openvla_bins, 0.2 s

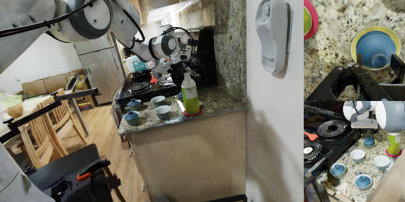R 173 -60 899, 32 86 40, -39 -27 88, 50. Camera 393, -23 -89 -38

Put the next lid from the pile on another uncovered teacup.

128 128 129 128 128 128 144
